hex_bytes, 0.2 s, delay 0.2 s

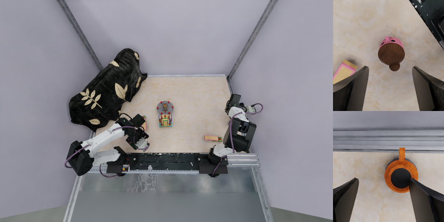R 489 891 434, 72 68 12, 3 14 -99, 78. L -215 898 271, 21 97 -15, -67 3 -74, 65. Camera 979, -2 88 48, 100 2 0

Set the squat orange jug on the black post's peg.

7FC7FA7FD80D80B7F119C80080080080080080040B
